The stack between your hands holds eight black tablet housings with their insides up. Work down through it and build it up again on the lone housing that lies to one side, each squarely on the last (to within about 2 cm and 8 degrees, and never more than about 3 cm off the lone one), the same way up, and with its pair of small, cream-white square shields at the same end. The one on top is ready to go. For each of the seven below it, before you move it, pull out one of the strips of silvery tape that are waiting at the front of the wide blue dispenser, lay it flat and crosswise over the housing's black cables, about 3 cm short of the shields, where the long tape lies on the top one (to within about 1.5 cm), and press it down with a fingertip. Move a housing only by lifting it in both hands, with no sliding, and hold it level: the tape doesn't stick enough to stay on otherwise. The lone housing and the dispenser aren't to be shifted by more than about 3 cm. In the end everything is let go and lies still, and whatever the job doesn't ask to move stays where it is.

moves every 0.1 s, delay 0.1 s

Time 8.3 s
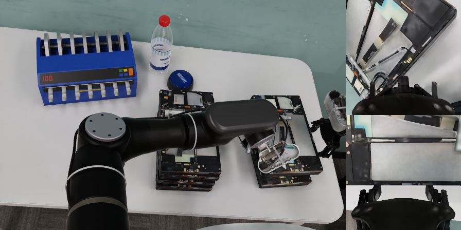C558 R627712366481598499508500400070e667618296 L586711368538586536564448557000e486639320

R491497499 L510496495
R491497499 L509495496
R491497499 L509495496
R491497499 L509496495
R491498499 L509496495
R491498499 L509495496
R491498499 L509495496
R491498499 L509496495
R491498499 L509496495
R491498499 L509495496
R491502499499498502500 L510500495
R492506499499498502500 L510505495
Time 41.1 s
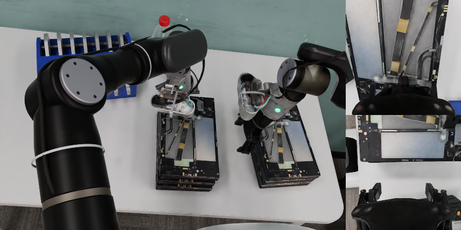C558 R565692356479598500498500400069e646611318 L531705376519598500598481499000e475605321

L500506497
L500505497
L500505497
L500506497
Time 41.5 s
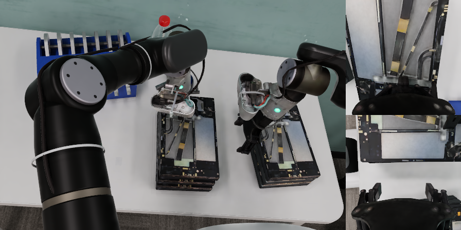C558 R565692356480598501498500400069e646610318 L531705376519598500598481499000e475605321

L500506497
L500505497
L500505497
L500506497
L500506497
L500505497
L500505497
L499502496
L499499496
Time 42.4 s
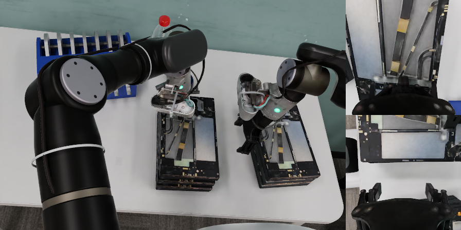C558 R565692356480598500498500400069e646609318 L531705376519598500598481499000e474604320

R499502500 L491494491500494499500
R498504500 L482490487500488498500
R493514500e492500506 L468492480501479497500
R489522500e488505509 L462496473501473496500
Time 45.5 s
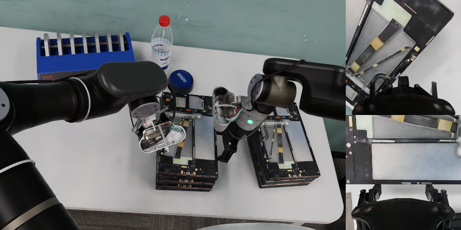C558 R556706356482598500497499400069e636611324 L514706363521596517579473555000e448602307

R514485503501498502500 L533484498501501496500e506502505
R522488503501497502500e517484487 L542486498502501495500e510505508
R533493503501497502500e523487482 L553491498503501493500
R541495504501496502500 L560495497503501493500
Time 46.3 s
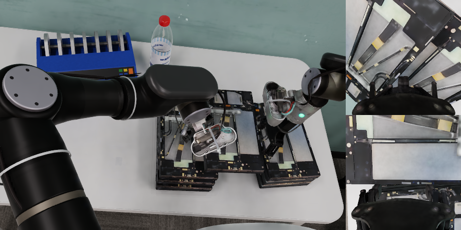C558 R590702361481598500503501400069e654606309 L548702365528592526573462557000e464607317

R545498503500497502500e524513475 L565495498504500492500e532520513
R545498503500497502500e523517476 L565495499504500492500
R542499504500497502500 L562495500504500493500
R541498504500497502500 L560495500503499493500
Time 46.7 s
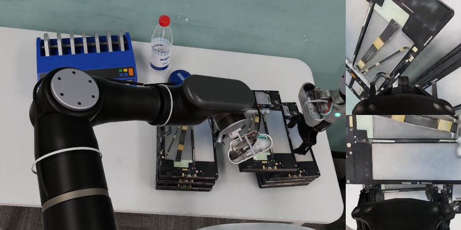C558 R611703364481598500507501400069e663609300 L569703366533589532569454556000e477613322

R534498502500498502500 L553494499503500494500
R526498501 L545493499503500494500
R515498501500498502500e506508492 L534493499502500495500e517514501
R507498501e504508495 L526493498502501496500e510514500
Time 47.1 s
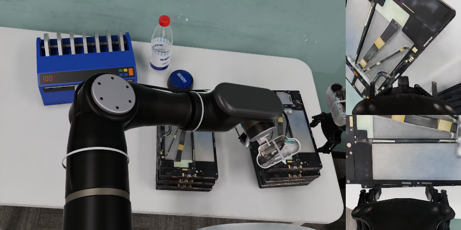C558 R625703365481598500508501400069e667611296 L583703367536586535566449556000e487617324

R498498500 L517494497501501497500
R494498499 L512494496500501497500
R492497499 L511494497
R492497499 L510494497
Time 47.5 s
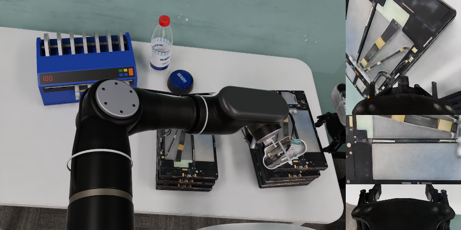C558 R627703365481598500508501400069e667613295 L586703368537586536564448556000e488620324

R491497499 L510493497
R491497499 L510493497
R491497499 L510494497
R491497499 L510494497
R491497499 L510493497
R491497499 L510493497
R491497499 L510494497
R491497499 L510494497
R491497499 L510493497
R492501499 L511497497
R493505500500497502500 L511501496
R494513499500496502500 L513510495501501498500
R495519499500496501500 L513516495501500498500
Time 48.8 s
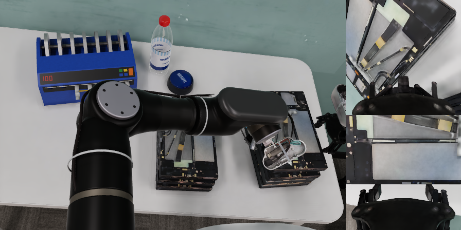C558 R628705366481598500509502400069e667613295 L586705368537585537564448557000e489622323

R494519498499497502500 L512515494
R493515498499498502500 L511511496500500498500e504519498
R493510498 L510506497e502517498
R492506498 L509503496
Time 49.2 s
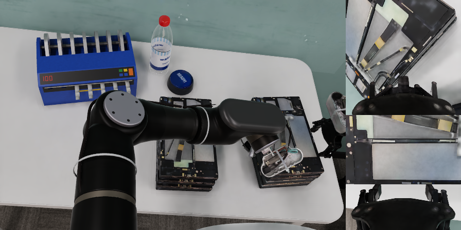C558 R629712366481598500511502401069e666615297 L587712367536585537563448557000e491627323

R495502499 L507500497
R498501499 L504501497
R503500499 L500501496
R507500499e503506496 L496501496
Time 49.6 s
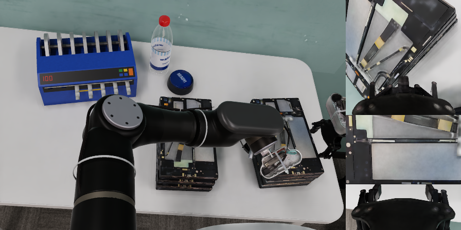C558 R629713366480598499512502401069e666616297 L587713367538585538563447557000e490629323

R508500500e503506496 L495501496e491507498
R507500501 L494501499e491508498
R504500500 L498501497
R502500499
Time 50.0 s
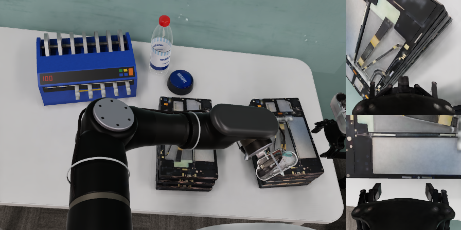C558 R631713366479598499512501401069e667617296 L585714366538584537563447557000e487631322

hold
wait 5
R500497500 L499492500
R500493500 L499484500
R500485501 L489472503501499499500
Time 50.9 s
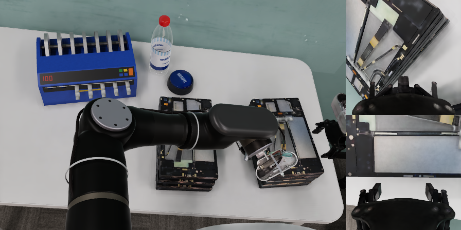C558 R632712366479598498512501401069e667617296 L585712365538585537563447557000e485630322

R500479502 L479465505502498499500
R500480503 L460468508503495499500
R500483502 L447474508504493499500
R500490501 L436485509505491498530e443496483
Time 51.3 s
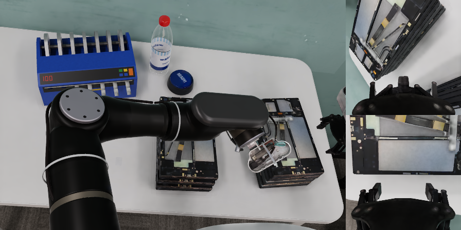C558 R632705366479598498512501401069e668615294 L573701367537583541559445559000e473624320

R500495501 L433490508506490498530e442501477
L431497506505488498523
L433498506505487497506
L431500506505487497500
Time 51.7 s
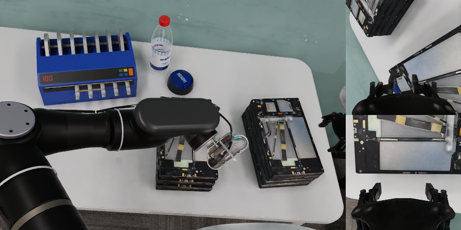C558 R632703366479598499512501401069e668615294 L544696371531578554547438562029e451623310

L430500507506487498500
L430504507506485498500
L431507507506484497500
L432514507507482497500e475514462
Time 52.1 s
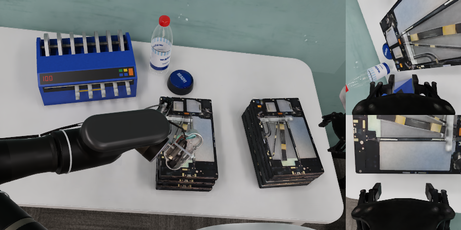C558 R632703366479598499512501401069e668615294 L515696374521571568531430564029e435624294

L432520507508480497500e481518466
L434525506508479496500
L431526508509478496500
L434526508508479496500
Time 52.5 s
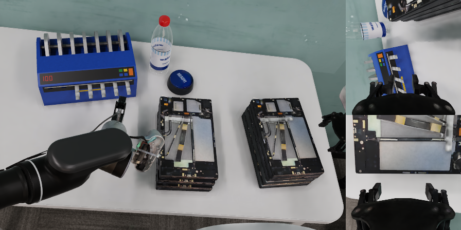C558 R632703366479598499512501401069e668615294 L483704378500558582505418557029e428630281

L437526509507480497500
L453520513506486498500
L467516514504490499500
Re499495501 L484509512502495500500
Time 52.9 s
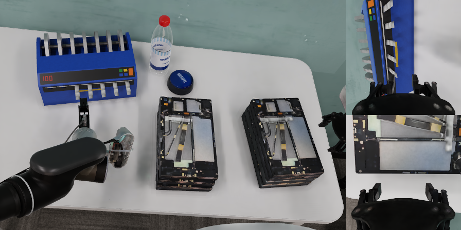C558 R632703366479598499512501401069e668615294 L463712382484550585490414549029e427636277

Re499495501 L493505509
L499502506
L500500503
L501499502
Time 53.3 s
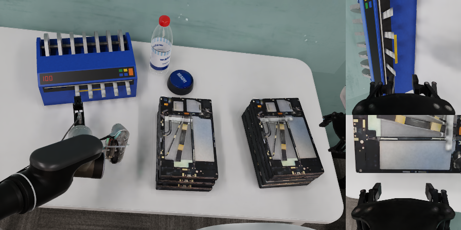C558 R632703366479598499512501401069e668614294 L461714384482550585490414549029e428638278

L501499502
L501499502
L500498502
L500498501
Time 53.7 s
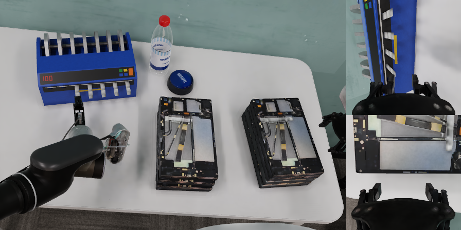C558 R632703366479598499512501401069e668614294 L461714384482550585490414549029e429638278

hold
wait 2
L499500503
L499500506
L498500513
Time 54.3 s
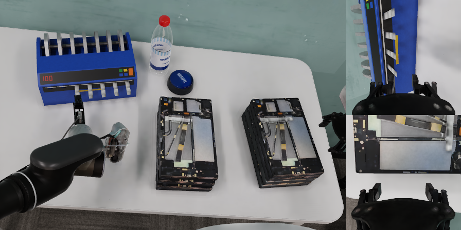C558 R632703366479598499512501401069e668614294 L461713386482550585490413549029e429638279

L497500519
L496499519
L496499517
L497500510500500499471
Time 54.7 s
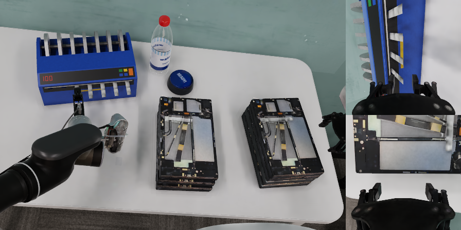C558 R632703366479598499512501401069e668614294 L460713393483550585490413549029e430639282

L498499505500500499471
L499500502500500500483
hold
hold
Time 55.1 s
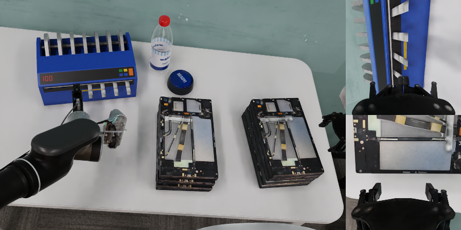C558 R632703366479598499512501401069e668614294 L459713394483550585490413549001e431639282

L501500499
L501500494
L502500489
L504501477
L506502466
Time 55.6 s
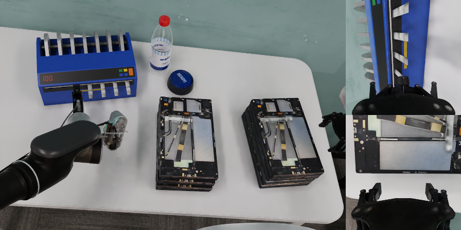C558 R632703366479598499512501401069e668614294 L460712391483549585490413548001e430638281

L510501459499502500500
L512498457499504500500
L520491468498513500500
L526484480498521501500
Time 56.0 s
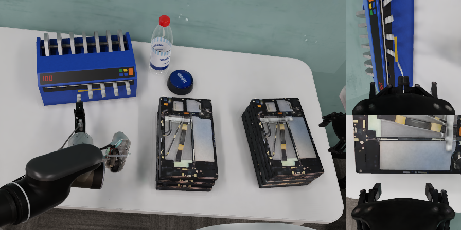C558 R632703366479598499512501401069e668614294 L465711377488550586493413550001e426634273

L528474495499527501500
L531471503499531501500
L529467508500532502500
L528467510499533502500
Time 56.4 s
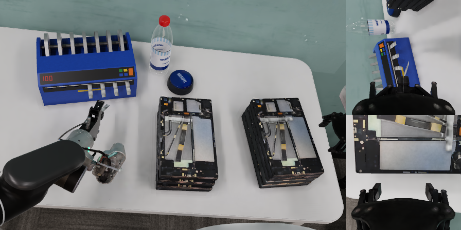C558 R632703366479598499512501401069e668614294 L481700374530553580520415549001e422625267

L529469511500532502500
L530472511501531501500e505504518
L538484507499532501500e511511529
L540493505499532501500
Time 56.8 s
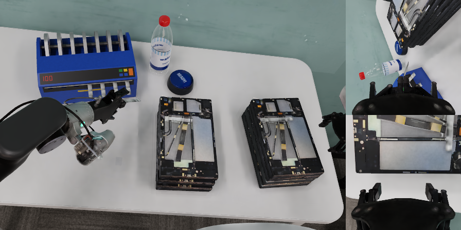C558 R632703366479598499512501401069e668614294 L494691377560555559541416537001e424624272

L545500502499533501500
L546502503499532501500
L543503503499529501500
L539504503499527501500
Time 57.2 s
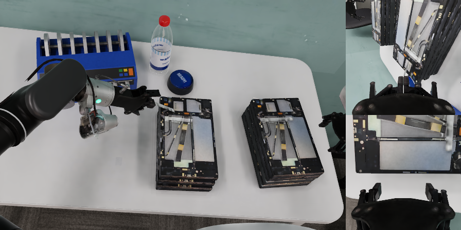C558 R632703366479598499512501401069e668614294 L514691376579557522555418514001e434629291

L527503503499518501500
L517501504499510500500
L505502503500504500500
L502501502
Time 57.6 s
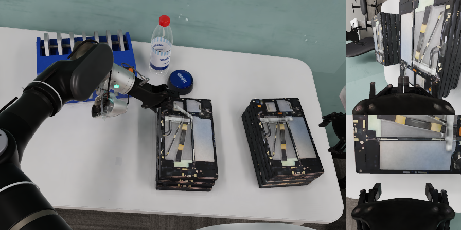C558 R632703366479598499512501401069e668614294 L524692377582557501557418501001e446630305

Le500495501
Le500495501
hold
hold
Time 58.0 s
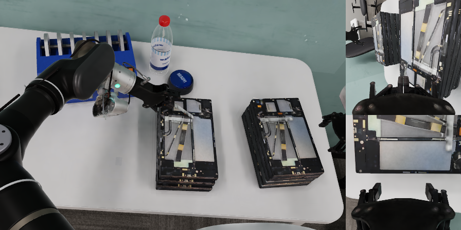C558 R632703366479598499512501401069e668614294 L525692378582557501557418501001e446629306

hold
hold
hold
hold
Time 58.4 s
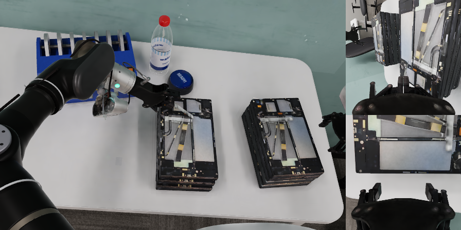C558 R632703366479598499512501401069e668614294 L524692377582558501557418501001e446629306

hold
hold
R495500500 L499504500500501503500
R490499499 L498508500499502507500
R479498498 L497515500498503514500
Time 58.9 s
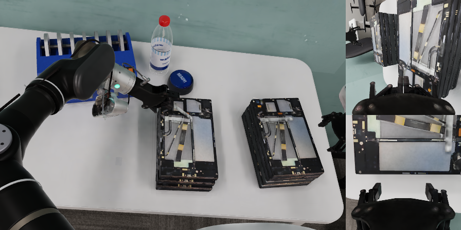C558 R631703366479598499512501401069e668613294 L524693377580560500560420501001e447629307

R471497498500501500500 L496520501498503519500
R466496497 L496521501499502522500e518479515
R465496496500501500500 L494521501500501524500e520475516
R464496496 L492518501501502524500
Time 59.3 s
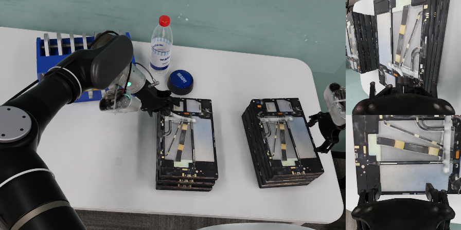C558 R620702365480598499510501400069e666612297 L522702377560580496580440502001e453624311

R464497496500501500500 L495514500501502521500
R464497496 L498508500500501513516
R464497496499501500500 L500504500500501507516
R464497496 L496501501500500504512e508485504
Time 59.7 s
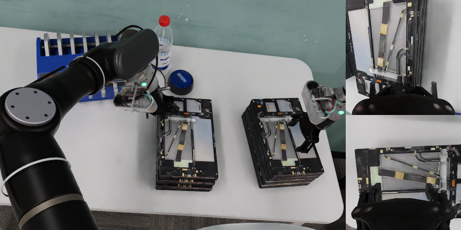C558 R605701363480598500507501400069e663611302 L520707377539592495592461501008e459618316

R465498496500501500500 L496498501e505483502
R465498495 L495495502501501505500
R464498495500501500500 L500492500501501506500
R464497495 L512492499502501508485
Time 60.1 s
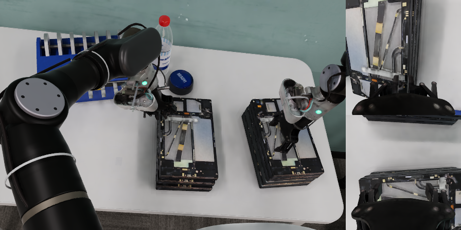C558 R591699362480598500504501400069e657610308 L519706377534594495594466502015e463613317

R464497495499500501500 L519494500502500510485
R464497496499501501500 L525500499503501509493e529482508
R465498497 L524504500505500508500e527486506
R468498497500501500500 L515509499503500506500
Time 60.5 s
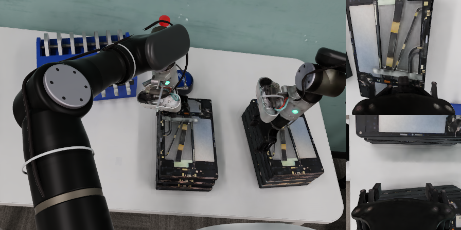C558 R576698360479598500503500400069e651610314 L527705377523597498597477502000e471608320

R470498496 L511511498502501503500
R479498497 L504512499
R487499499500501500500 L501512497
R495500500 L500509498
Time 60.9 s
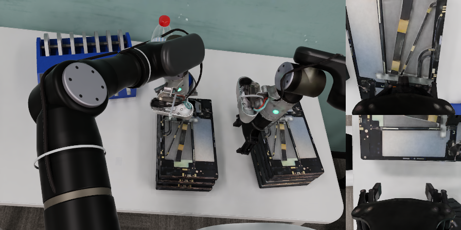C558 R566697358479598500502500400069e645611319 L531709377519598501598481501000e475608321

L501506498
L501505498
L501505498
L501505498
L501505498
L501505498
L501505498
L501505498
L501505498
L501505498
L501505498
L501505498
L501505498
L501505498
L500502497
L500498497499499500500
R500502500 L492494492500493499500
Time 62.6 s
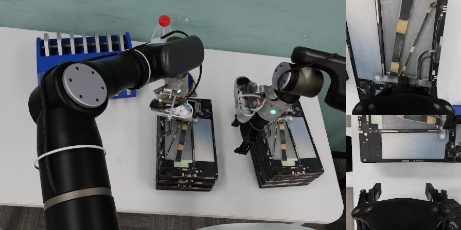C558 R565697358479598500501500400069e644612319 L531709377519598501598481502000e472607320

R498504500 L483490487500488499500
R493513500 L469491480501480497500
R489521501 L463494475502474496500
R488528499e487511510 L463502472500474496500
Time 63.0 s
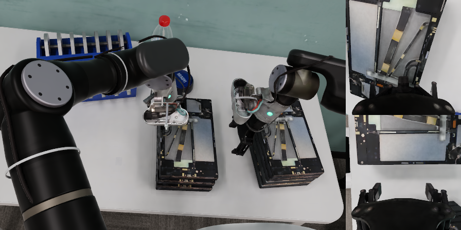C558 R563701358479598501500501400069e643613320 L522707372522597508594477525000e462603315

R489530499e487512509 L472505475500477496500e457505474
R495526499 L484512484500484497500e473512484
R498519499 L497517489500489497500
R499510500 L502514494500494498500
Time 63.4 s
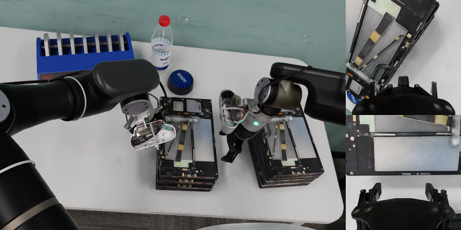C558 R560712358479598500500500400069e639618323 L512710364523596517580471553000e447604307

R499505500 L501510496499497499500
R499502501 L501505499
L500502499
L500501500
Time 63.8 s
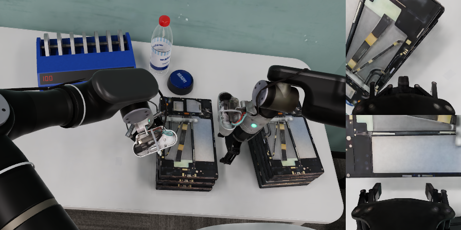C558 R560713358479598500500500400069e638619323 L512713363524596517578471556000e447606307

hold
R499501500 L502501500
R498501500 L503501500
R495500500 L505500500
R493499500 L507500500
R491498500 L509499500
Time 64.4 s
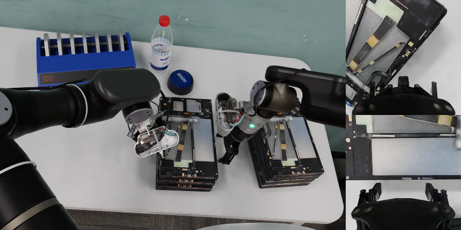C558 R558713358480598500501500400069e637619324 L514713363524596517578471556000e447606307

R491497501 L509498500
R492496501 L508496500
R490494501 L510494500
R491489501e495490502 L510490499
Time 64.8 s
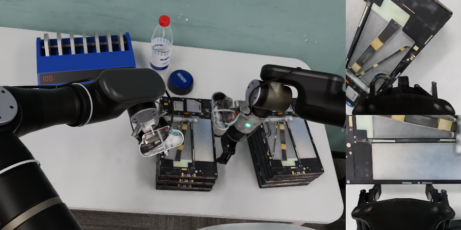C558 R557713358481598500500500400070e636619325 L515713363522596517578472557000e449606308

R491485501e496487501 L511486499
R496479502 L516480499
R500476501 L520477498500502497500
R511475502500498502500 L531475498502502496500e503497502
